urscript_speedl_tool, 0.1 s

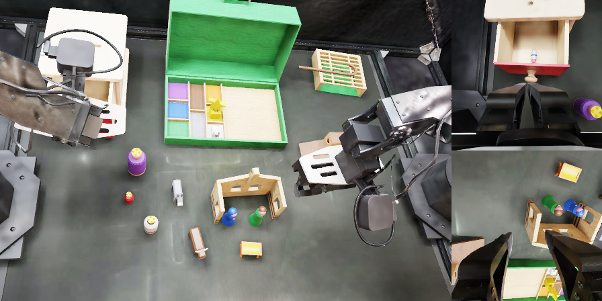R 261 576 261, -14 99 -6, -94 -15 -29, 37. L -147 585 355, -19 83 52, 98 14 13, 0. Camera 700, 17 86 48, 98 -19 0

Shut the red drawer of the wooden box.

speedl(in_tool([0.024, 0.057, 0.023, 0.05, 0.00, -0.70]), a=5) # right
rq_move(79) # right
speedl(in_tool([-0.060, 0.004, 0.022, -0.37, 0.46, -0.22]), a=5) # left
rq_move(255) # left
